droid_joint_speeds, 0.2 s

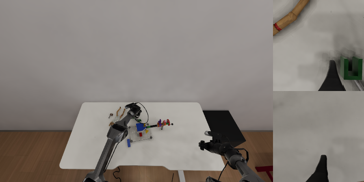R joints -24 69 -21 28 24 -37, 221 -359 184, 41 -1 -91, -17 -98 -7, 66. L joints -23 157 -130 18 54 -57, 532 128 26, 26 12 -96, 41 -91 0, 46. Camera -49 76 1019, 67 2 -75, 1 -100 -2

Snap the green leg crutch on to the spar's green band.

[0.00, 0.00, 0.00, 0.00, 0.00, 0.00, 0.33, 0.00, 0.00, 0.01, 0.01, 0.00, -0.03, 0.63]
